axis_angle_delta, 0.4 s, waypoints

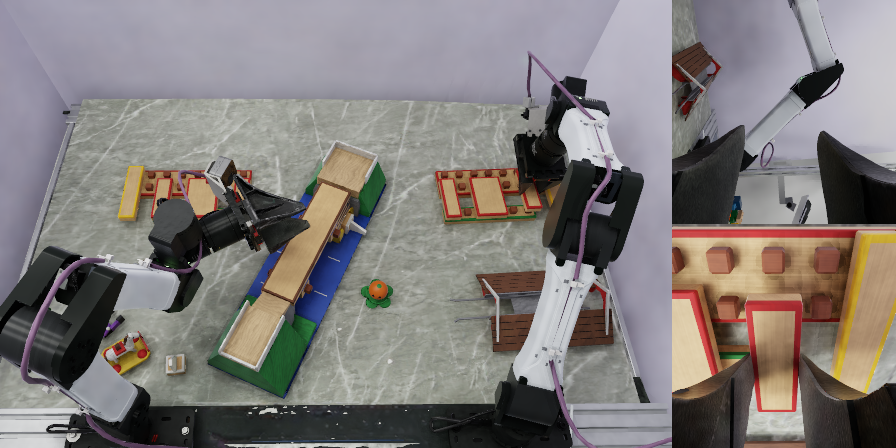R 468 -430 50, 25 0 -97, 4 -100 1, 31. L 288 36 229, 45 -89 9, -2 9 100, 53. Camera -189 9 974, 52 -4 -85, -2 -100 3

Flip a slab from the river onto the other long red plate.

right position: 0.0 0.0 -0.3; rotation: 0.11 -0.99 0.01 0.3; gripper: 0.0
left position: 0.0 0.0 0.0; rotation: 0.14 -0.99 -0.07 0.1; gripper: 5.3
